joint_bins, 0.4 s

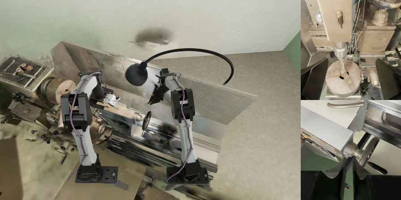R joints 11 146 117 -56 -33 29, 439 -37 -18, -4 55 -83, -31 -80 -51, 11. L joints 3 123 96 -64 0 112, 412 287 33, -3 0 -100, -95 32 3, 86. Camera -106 -45 925, 51 1 -86, 1 -100 0

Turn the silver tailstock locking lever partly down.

128 128 128 128 128 128 30 128 128 128 128 128 128 255
